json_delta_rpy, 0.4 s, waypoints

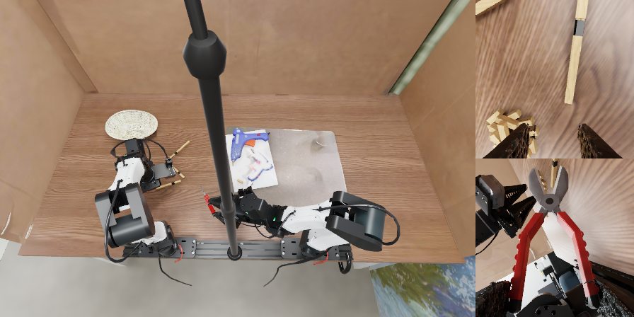R 116 85 127, 27 89 -38, -44 -23 -87, 58. L 240 335 72, 20 7 -98, -89 -40 -21, 35. Camera -173 -12 991, 49 2 -87, 1 -100 -1

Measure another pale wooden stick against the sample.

{"right": {"position": {"x": 0.0, "y": 0.0, "z": -0.2}, "grip": 0.61}, "left": {"position": {"x": 6.6, "y": -17.9, "z": -12.5}, "rotation": {"roll": -0.9, "pitch": 2.7, "yaw": -2.2}}}
